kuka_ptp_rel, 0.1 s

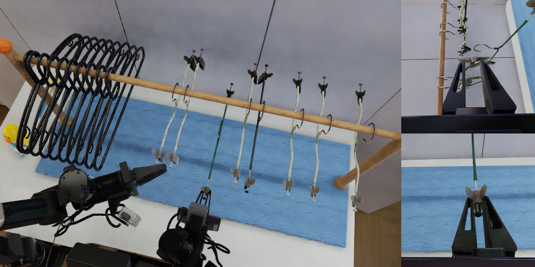R joints 65 89 -31 -30 -62 25, 255 -132 160, 98 -2 -21, -2 -100 0, 13. L joints -53 91 -50 -39 -5 90, 256 -22 279, 55 -83 -2, -1 2 -100, 21. Camera 51 -167 982, 41 10 -91, 24 -97 0

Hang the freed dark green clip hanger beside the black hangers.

R: PTP_REL {A1 0.88, A2 1.28, A3 -1.50, A4 0.73, A5 -0.81, A6 0.87}
R: GRIP(0.0)
L: PTP_REL {A1 1.75, A2 -3.70, A3 2.64, A4 1.00, A5 -1.88, A6 0.04}
L: GRIP(22.3)
